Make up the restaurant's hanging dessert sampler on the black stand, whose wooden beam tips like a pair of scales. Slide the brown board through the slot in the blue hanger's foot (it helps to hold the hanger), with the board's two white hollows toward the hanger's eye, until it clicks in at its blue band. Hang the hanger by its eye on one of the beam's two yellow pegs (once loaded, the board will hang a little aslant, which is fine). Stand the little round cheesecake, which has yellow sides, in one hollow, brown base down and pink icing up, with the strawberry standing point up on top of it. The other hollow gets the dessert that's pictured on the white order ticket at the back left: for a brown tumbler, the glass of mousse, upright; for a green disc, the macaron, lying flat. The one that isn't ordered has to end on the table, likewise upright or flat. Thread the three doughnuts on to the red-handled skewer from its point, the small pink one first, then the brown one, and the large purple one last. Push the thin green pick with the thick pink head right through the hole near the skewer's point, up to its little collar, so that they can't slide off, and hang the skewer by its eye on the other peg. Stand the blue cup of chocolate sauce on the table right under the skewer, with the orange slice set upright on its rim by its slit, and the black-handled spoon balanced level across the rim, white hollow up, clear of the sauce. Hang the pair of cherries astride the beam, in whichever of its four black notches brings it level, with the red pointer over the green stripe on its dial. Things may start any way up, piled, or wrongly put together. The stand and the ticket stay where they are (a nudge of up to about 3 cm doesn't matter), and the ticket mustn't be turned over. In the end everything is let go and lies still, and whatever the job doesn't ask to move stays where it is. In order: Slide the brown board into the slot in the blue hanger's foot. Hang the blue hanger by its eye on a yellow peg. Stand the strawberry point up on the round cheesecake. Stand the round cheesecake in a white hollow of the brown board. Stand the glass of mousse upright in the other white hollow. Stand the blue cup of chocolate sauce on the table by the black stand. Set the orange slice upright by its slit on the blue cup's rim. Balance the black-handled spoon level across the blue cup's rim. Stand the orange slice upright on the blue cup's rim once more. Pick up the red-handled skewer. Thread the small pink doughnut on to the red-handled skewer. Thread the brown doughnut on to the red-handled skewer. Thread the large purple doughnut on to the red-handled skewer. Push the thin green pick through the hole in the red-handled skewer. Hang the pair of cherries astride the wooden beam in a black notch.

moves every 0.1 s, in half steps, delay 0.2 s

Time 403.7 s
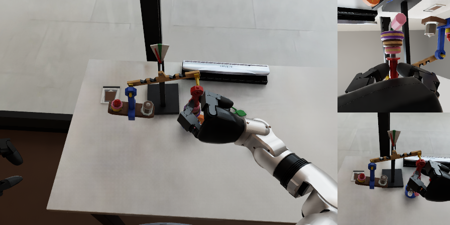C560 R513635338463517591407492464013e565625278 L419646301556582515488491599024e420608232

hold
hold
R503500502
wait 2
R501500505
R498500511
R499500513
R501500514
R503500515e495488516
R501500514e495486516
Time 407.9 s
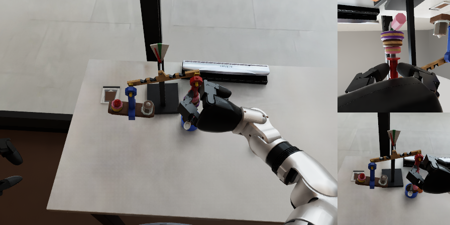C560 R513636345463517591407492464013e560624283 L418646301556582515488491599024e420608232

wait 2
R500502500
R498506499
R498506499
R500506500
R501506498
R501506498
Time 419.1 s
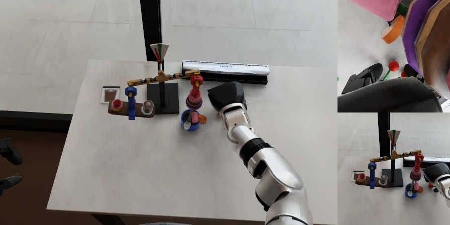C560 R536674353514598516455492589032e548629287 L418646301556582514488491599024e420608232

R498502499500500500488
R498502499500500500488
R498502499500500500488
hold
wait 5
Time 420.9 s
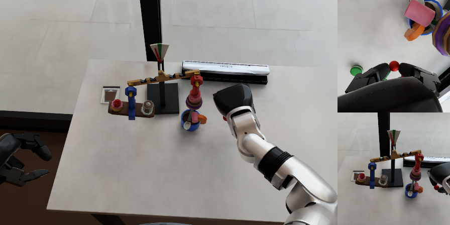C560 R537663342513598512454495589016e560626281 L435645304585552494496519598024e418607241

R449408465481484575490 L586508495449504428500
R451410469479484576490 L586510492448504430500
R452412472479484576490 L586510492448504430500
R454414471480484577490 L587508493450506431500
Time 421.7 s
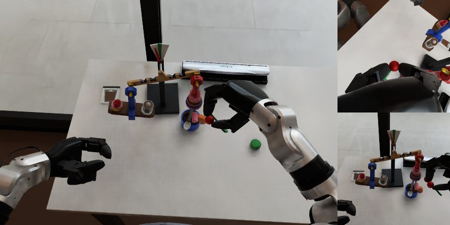C560 R521638327438577483451479584016e568625273 L467644306592464484534553577024e421624256

R460446469479486576490 L590498502454508431500
R462452470477486575490 L590496502456510432500
R463456469477486575490 L581496501460508437500
R463458469477486575490 L574494500464508442500
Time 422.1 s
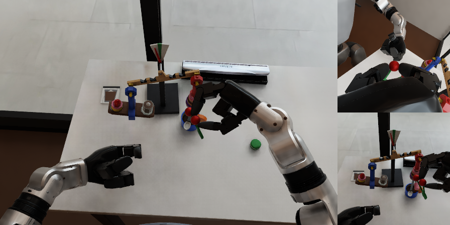C560 R512629321414539467455470584016e563631272 L482644306569427496559552562024e430636261

R465460473480486569490 L548494498477508463500
R467464474480488565490 L525494496490508482500
R484478484488494540490 L509494493499506495500
R496488491496498519490 L509492493500506496500
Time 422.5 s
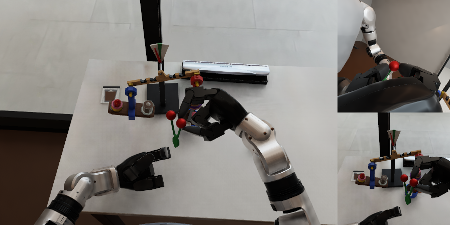C560 R505624317410499457460465585016e557638270 L493644307546412509573544553024e440644263

R504496498 L509492493500504496500
R504498498 L509492493500504496500
R502498497 L509492493500504496500
R502498497 L509492493500506496500
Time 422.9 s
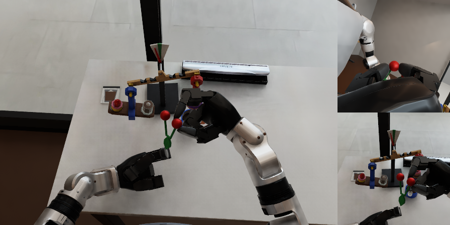C560 R502621315412482456464463586016e553641269 L493645307546412510573544552024e440644263

R502498497 L509490493500506496500
R502498497 L508492495500504496500
R502498497 L508492495
R502498497 L508492495
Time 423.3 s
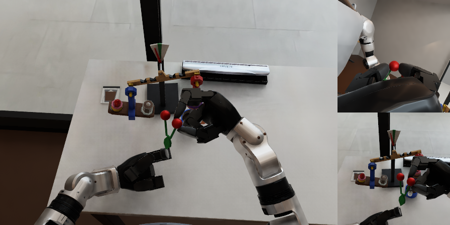C560 R502621315412482456464463586016e553641268 L493645307546412510574544552024e440644263

R501496498 L508492495
L508492495
L508494495
L505496496
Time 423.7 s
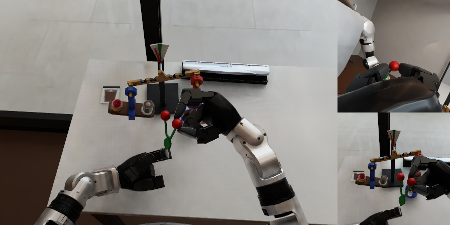C560 R502621315412482456465462586016e553641268 L493644307545411510574543552024e440644263

L505496496
L504496498
L504496498
L504496498
L504496498
L504496498
L504496498
L504498498
L501498498
hold
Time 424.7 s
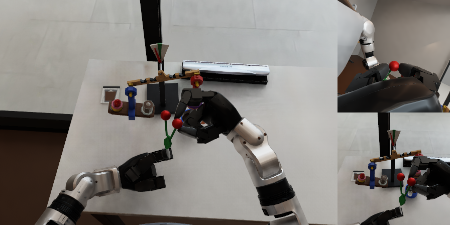C560 R503621315412481456465462586016e553641268 L494644307545411509575543551024e440644263

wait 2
L506488501
L512474503
L517466503
L517462503
L517462503498502499500
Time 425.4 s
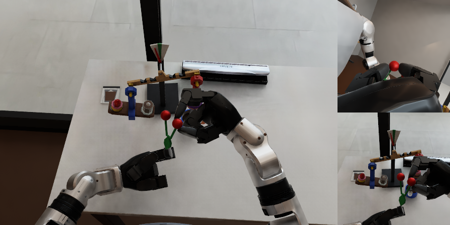C560 R503621315412482456465462586016e553641268 L495641307544411509575543551024e441644263

L516462505
L510476503
L503488502
hold
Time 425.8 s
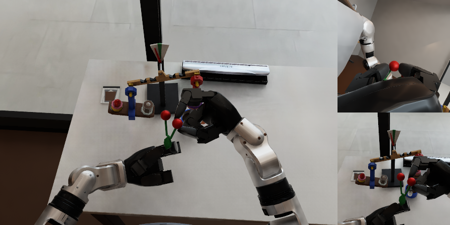C560 R503621315412482456465462586016e553641268 L498635307544411509576543550024e441644264

hold
L500498500500498500477
L500498500500498500477
L500500500500500500485
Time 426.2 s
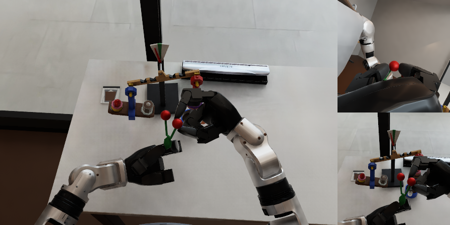C560 R503621315412482456465462586016e553641268 L498634307544411509576543550020e441644265

hold
hold
hold
hold
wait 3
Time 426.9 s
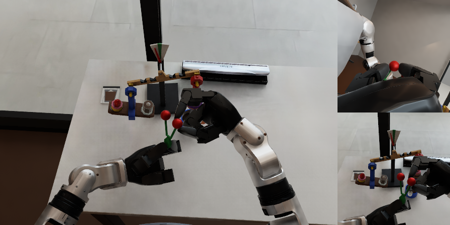C560 R503621315412482456465462586016e553641268 L498634307544411509576542550004e441644265

R500500500500500500526
R500500500500500500526
R500500500500500500521
R501500498500500500514
R501500498500500500510
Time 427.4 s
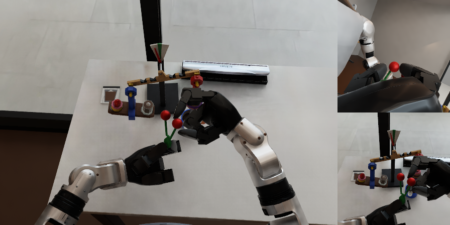C560 R503621315412482456465462586024e553641268 L498634307544411509576543549004e441644265

R500500500500500500508
R500502500498500499506
R500502500498500499506
R500502500498500499505
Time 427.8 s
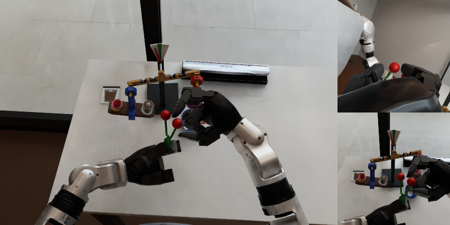C560 R503620315412482456465462585030e554641268 L498634307544411509576543549004e441644265

R500502500499500502505
R500502500499500502505
R500502500500500500505
R500502500498500499505
R500502500498500499505
R522506510498500499505
R541510522499500502505
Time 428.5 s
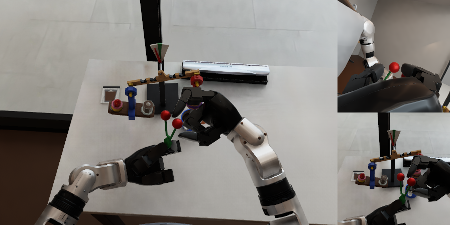C560 R503621315412482456465462585031e554641268 L498634307544411509576543550004e441644265

R563518523499506495500
R571522517498510487500
R587530493497524466500 L502488508522490510500
R598538476493534449500 L503476518544482519500
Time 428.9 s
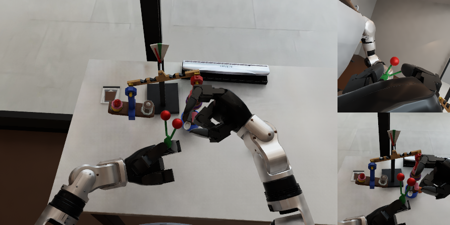C560 R510623317411484457465464586031e557639267 L498634307544411509576543550004e441644265

R605540464494540436500 L504466525564474526500
R602536465497542433500 L504460528572472528500
R604536466497544433500 L506460529576470528500
R605536467498544432500 L506460529578470529500
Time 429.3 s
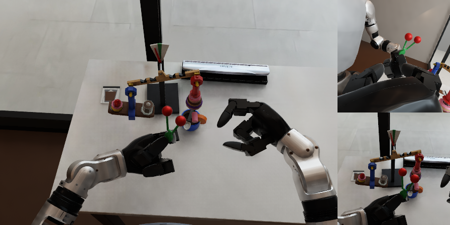C560 R527630313404511475473478594031e568633256 L499631310554416492565536566004e441643266

R609536469498544432500 L505460531578472529500
R612536471499544430500 L503460530577472531500
R614534472498544429496 L503462530578474532500
R615534470499544427500 L503464530578478532500
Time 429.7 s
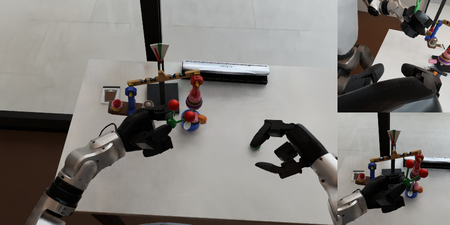C560 R545639306412547496491491599031e574624241 L500625315570436469549511586004e440641271

R600528475498538436500 L505466531578480532500
R587524479499532446500 L504470533578482532500
R555514489500520468500 L503474534577484534500
R534506494500512484500 L503474534579486535500
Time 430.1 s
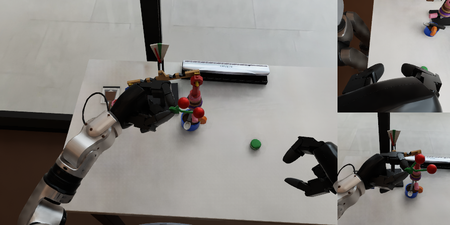C560 R561645300436576512510493599031e574618231 L501618320584468456539479589004e440637276

R518502497500506493500 L504476533578488537500
R515502497499506495500 L504478533577490538500
R514502496499504495500 L504478533578494541500
R514504496499504495500 L503480534575494542500
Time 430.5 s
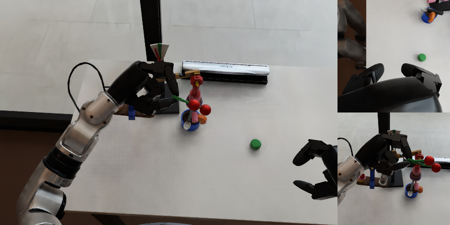C560 R565646300444581516515491599031e574617230 L502614325589507455542448575004e440631282

R514502496499504495500 L502482536574496544500
R514502496499504495500 L502484536573496545500
R512502495499504495500 L502484536570496550500
R512502495499504495500 L502486536567496551500
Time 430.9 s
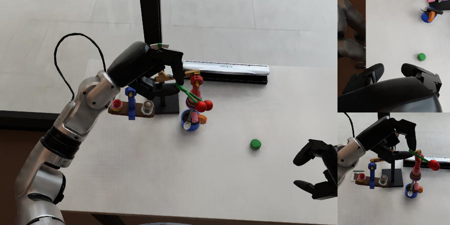C560 R565646300444581516515491598031e574617230 L503610330583546468556432548004e442624289

R514502496499504495500 L501488538564494554500
R514504496498504496500 L502490540562494557500
R515504495498504496500 L498492531540494538500
R515504495498504496500 L495494520519496518500
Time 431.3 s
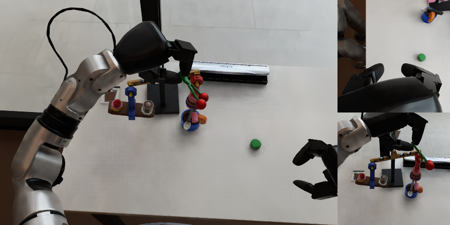C560 R565646300444581516515491598031e574617230 L505608335562578494577440521004e443615293

R514504496498504496500 L493494512505496503500
R514504496498504496500 L495488509
R514504496498504496500 L495484509504496498500
R515504495498504496500 L495484509504496498500
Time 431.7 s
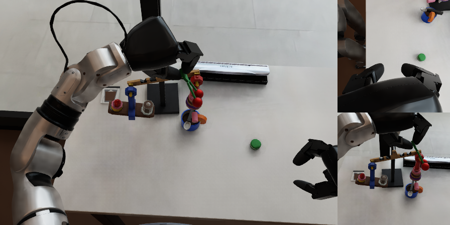C560 R565646300444581516515491598031e574617230 L505609337551586503585449514004e444611295

R512504495498504496500 L498484508504496498500
R512504495498504496500 L498484508504496498500
R512504495498504496500 L498484508
R512504495498504496500 L496484507
R512504495498504496500 L496484507
R512502495 L497486505
R509502496 L497488505
R505500499 L497488505
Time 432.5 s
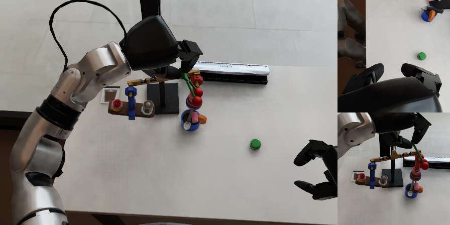C560 R566646299445582516515491598031e573617230 L505608337551586504585449514004e444611295

L497488505
L497488505
L497488505
L497490505
L498492503
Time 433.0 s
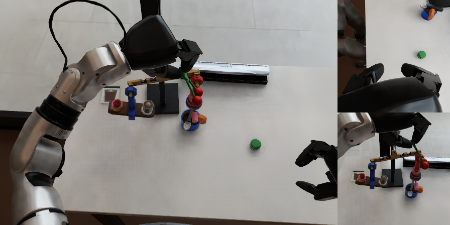C560 R566646299445582516516492598031e573617230 L505608337551586504585449515004e444611295

L498496503
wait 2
L502496513520498521500
L505494524537498543500
L508500530550496562500
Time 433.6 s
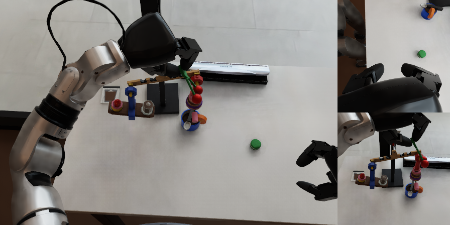C560 R567646299446582516516492598031e573617229 L504607338551586507585449514004e445610295

L504510533549496566500
L504514533548494568500
L503514534547494567500
L501518542533496547500
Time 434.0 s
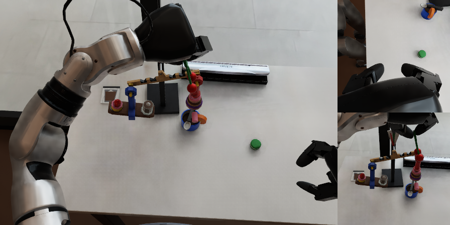C560 R567646299446582516516492598031e573617229 L506604342521592534597477504004e449601297

L496524551518496529500
L493522540505496512500
L493514519500496507500
L495506504
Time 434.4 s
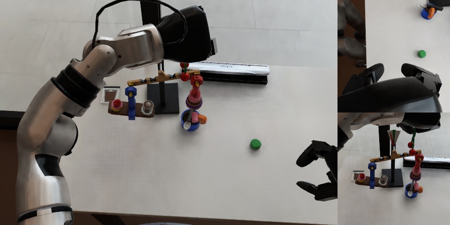C560 R567646299446582516516492598031e573617229 L507605348499586551600500502004e454596298

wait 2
L500510500
L502520501
L502526501
L499530502
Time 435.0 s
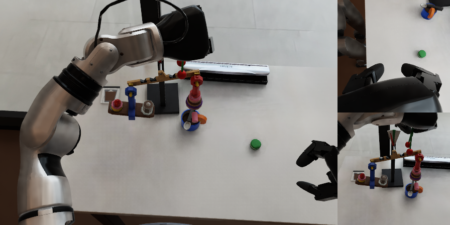C560 R567646299446582516516492598031e573617229 L506607350496586551600503504004e455596298

L502528501
L499524502
L498520503
L499520502
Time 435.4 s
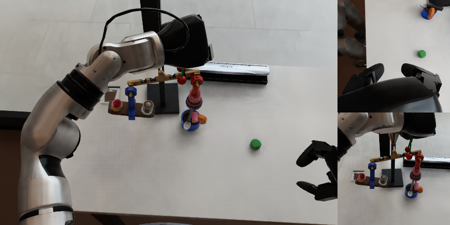C560 R567646299446582516516492598031e573617229 L506612350495586551600503504004e454599299

L499520502
L499520502
L499514502
L499508502
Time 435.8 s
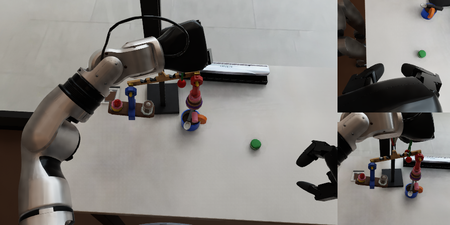C560 R567646299446582516516492598031e573617229 L507615350496586551600503503004e454600299

L500506500
L500504500
L499504502
L499504502
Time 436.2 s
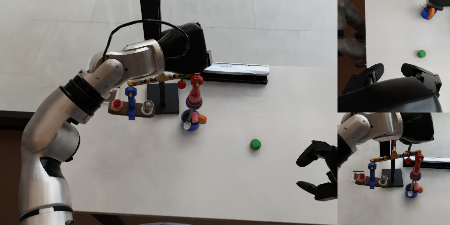C560 R567646299446582516516492598031e573617229 L507616350496586551600503503004e453601299

L499504502
L499504502
L499504502
L499504502
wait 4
L499510502
L500518500
L500516500
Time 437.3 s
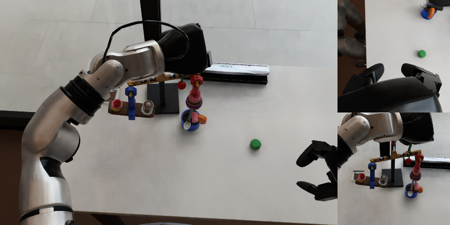C560 R567646299446582516516492598031e573617229 L507616350496586551600503504004e453601299

L503512499
L503512499
L504512498
L502512497
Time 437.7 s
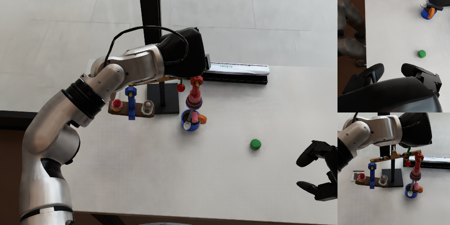C560 R567646299446582516516492598031e573617229 L506619350495586551600503504004e453603299

L502512497
L501512498
L498512499
L498506499
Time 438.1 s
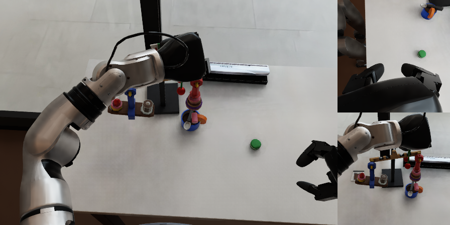C560 R567646299446582516516492598031e573617229 L506622350496586550600503504004e453605298

hold
hold
hold
hold
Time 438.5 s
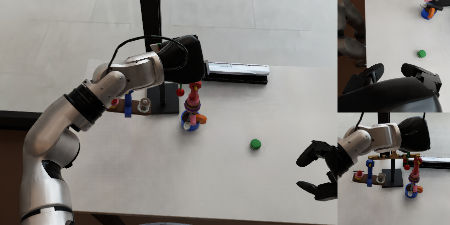C560 R567646299446582516516492598031e573617229 L506623350495586551600503504004e452606298

hold
hold
hold
hold
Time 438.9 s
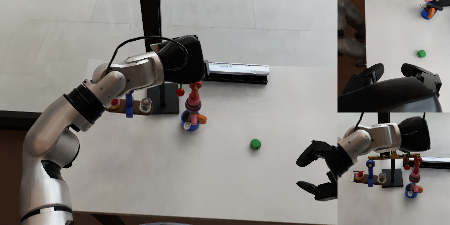C560 R567646299446582516516492598031e573617229 L506623350496586551600503504004e452606298

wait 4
L500500500501500498524
L500500500501500498524
L500500500501500498517
L502500501498500499512
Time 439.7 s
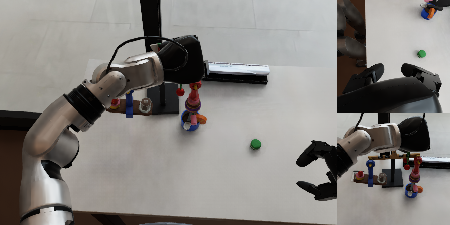C560 R567646299446582516516492598031e573617229 L506623350496586551600503504007e452606298

L502500501498500499509
L500500500498500499507
L503500499500502500506
L503498499500502500505
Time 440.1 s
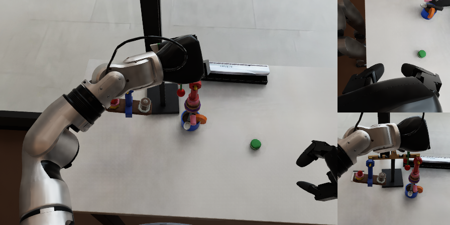C560 R567646299446582516516492598031e573617229 L506623350496586551600503504016e452606298

L503498499500500500505
L502500501500500500505
L503498499500500500505
L503498499501500498505
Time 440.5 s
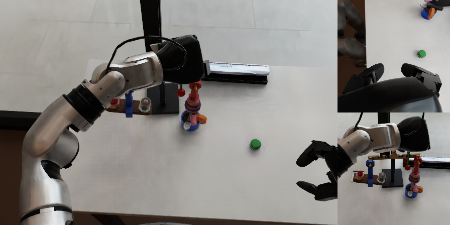C560 R567646299446582516516492598031e573617229 L506623350496586551600503504017e452606298

L503498499501500498505
L502476492500500500505
L502454485500500500505
L490444473496496495505
L482448464493492489505
